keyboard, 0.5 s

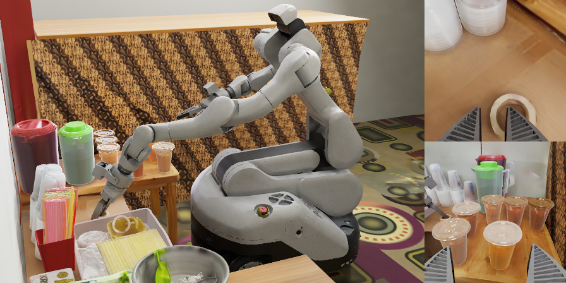R -124 670 2114, -80 37 -48, -51 0 86, 102. L -424 879 1613, -50 85 18, 33 0 94, 33. Base. Camera 908, 0 34 94, 100 0 0

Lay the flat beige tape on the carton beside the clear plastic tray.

R> z2 L> r1 w1
